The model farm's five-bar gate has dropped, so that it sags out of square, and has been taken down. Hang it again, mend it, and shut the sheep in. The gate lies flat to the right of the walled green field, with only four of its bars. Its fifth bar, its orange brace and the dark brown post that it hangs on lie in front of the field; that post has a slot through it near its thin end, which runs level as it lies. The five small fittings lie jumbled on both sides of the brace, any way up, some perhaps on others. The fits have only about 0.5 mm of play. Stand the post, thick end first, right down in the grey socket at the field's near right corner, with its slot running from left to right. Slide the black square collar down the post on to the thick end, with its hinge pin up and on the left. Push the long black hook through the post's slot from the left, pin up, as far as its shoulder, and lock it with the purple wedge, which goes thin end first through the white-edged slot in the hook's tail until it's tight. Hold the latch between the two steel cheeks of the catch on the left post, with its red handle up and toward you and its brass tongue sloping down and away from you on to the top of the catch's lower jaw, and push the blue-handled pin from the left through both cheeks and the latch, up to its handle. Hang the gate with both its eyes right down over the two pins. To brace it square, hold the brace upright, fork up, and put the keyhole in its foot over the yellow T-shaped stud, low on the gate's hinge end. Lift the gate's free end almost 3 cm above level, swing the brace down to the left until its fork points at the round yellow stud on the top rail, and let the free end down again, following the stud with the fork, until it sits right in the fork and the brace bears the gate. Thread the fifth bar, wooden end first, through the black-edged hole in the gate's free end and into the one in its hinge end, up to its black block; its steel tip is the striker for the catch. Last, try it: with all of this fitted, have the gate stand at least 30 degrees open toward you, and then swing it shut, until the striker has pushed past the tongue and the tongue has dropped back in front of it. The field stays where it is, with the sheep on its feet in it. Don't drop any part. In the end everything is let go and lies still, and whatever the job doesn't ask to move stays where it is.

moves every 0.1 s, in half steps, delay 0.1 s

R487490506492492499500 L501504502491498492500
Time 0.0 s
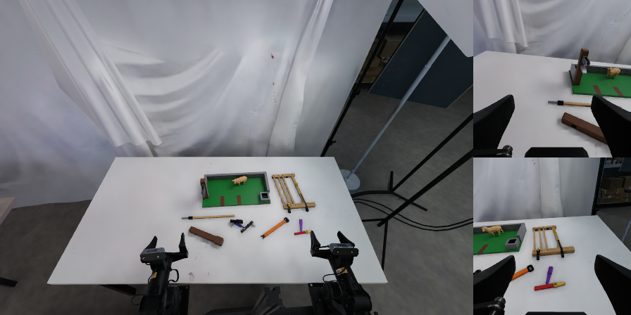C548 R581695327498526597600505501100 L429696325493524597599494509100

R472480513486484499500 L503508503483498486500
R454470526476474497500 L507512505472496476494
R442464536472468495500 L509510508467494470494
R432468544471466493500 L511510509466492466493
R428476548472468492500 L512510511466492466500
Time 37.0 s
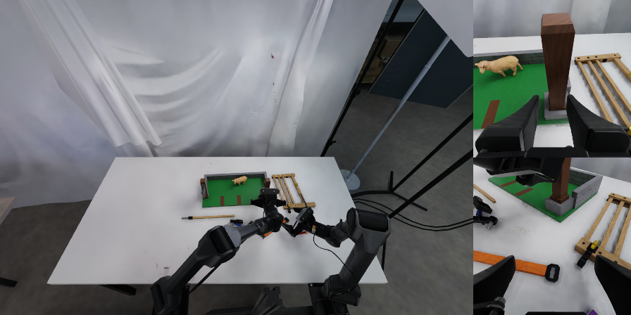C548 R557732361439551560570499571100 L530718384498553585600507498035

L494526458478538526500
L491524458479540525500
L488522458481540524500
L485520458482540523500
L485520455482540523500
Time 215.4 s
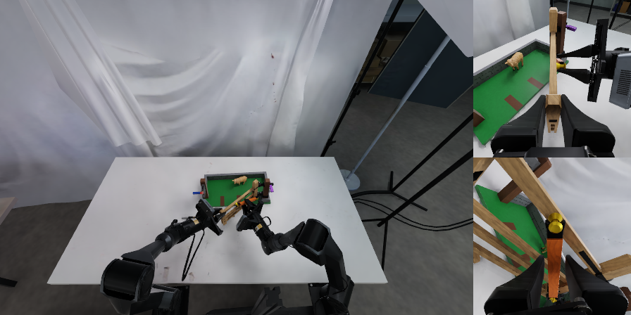C548 R504712370458516589542416534025 L480704354567546558565501424018

hold
hold
hold
hold
hold
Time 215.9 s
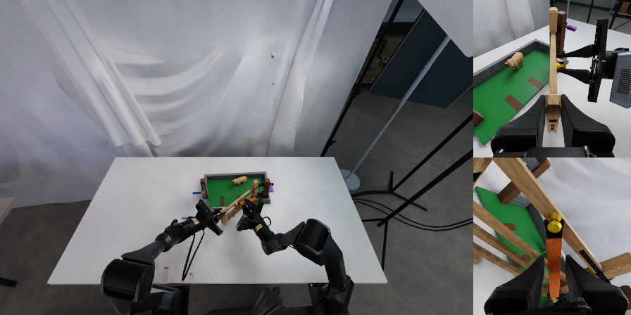C548 R504712370458516589543417535025 L480704354567546558565501424018

hold
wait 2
R509496477498500501500
R520492452496500501500
R516492450489498512489
R505492462482498523489
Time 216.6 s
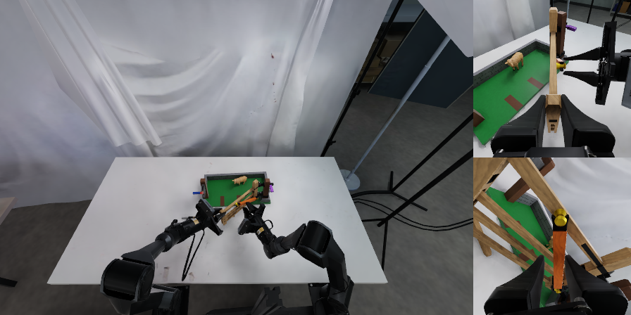C548 R505713365458518589543418537023 L480704354567546558565501424018

R494494474477498532486
R488500476473496536491
R483508477468494537490
R481510477467494536500
R476512481466494534500
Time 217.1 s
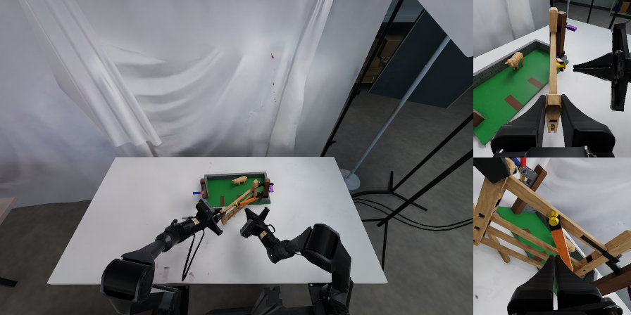C548 R505712360453522586560436549000 L480704354567546558565501424018

R476514484467496533500
R471518490467496533500
R468518496466496534500
R463518500465498532500
R464522504463498531500
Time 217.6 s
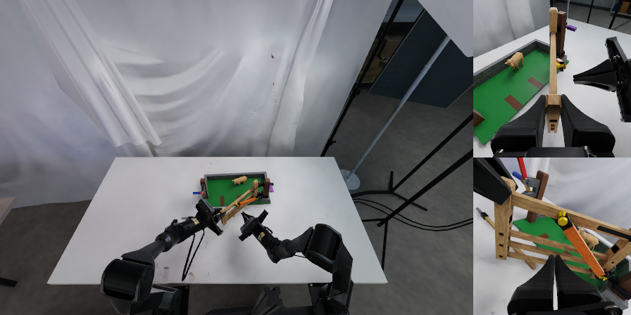C548 R501715357446529579571466561000 L480704354567546558565501424018

R468524506465500527500
R473524505468500524500
R474518509477500517500
R475512513486500509500
R477508517493498504500
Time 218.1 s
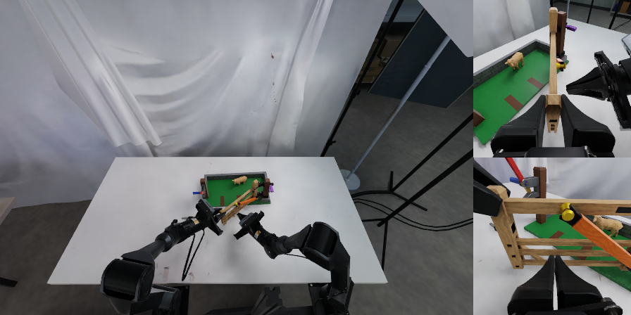C548 R496719357442535573576493564000 L480704354567546558565501424018

R481504518
R483504517
R483502517
R484502516
R489502512
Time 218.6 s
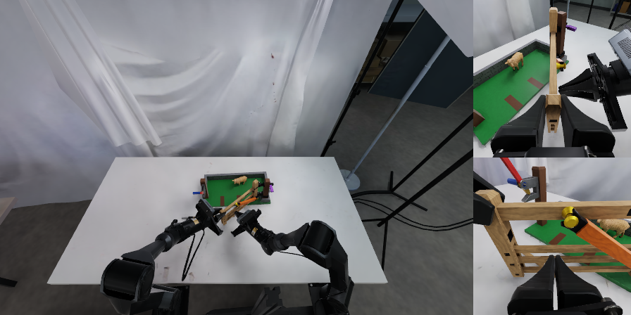C548 R493719360441536573577496564000 L480704354567546558565502424018

R492502509
R492504506
R494502505
R494502505
R494502505
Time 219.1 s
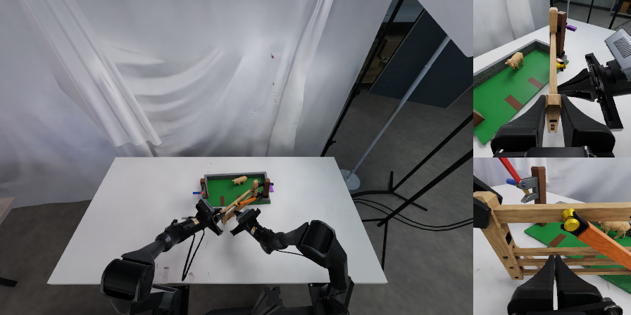C548 R493719361441536572577496564000 L480704354567546558565502424018

R495502504
hold
hold
hold
L500502500499500498519
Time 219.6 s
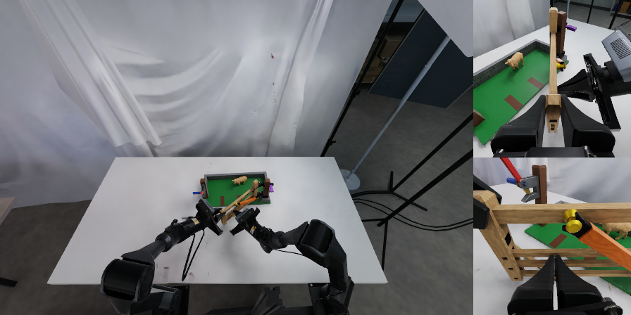C548 R492720361441536572576495565000 L480704354567546558565502424018

L500500500500500500519
L500500500500500500515
hold
hold
hold
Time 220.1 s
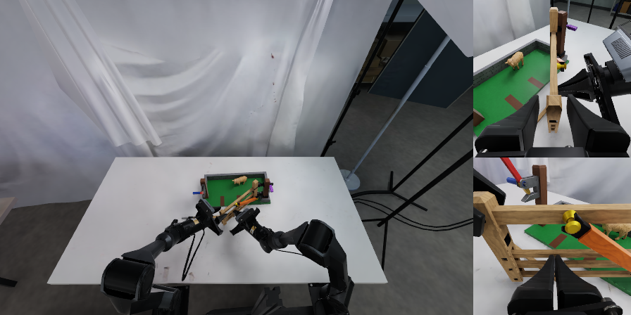C548 R492720361441536572576495565000 L480704354567546558565501424035

L482486481
L463476466
L447476456504498505500
L445482450508496509500
L443494482515490518500
L442500515519484526500
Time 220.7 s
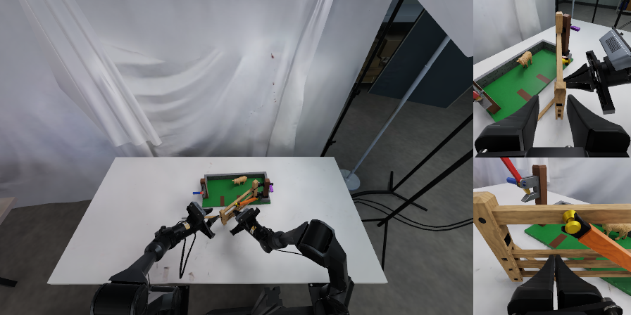C548 R492720361441536572576495565000 L470699349563546563568507427035

L437504543521480532500
L430502556518476534500
L443500548515480527500
L440500550510482528500
L434504553509480532500
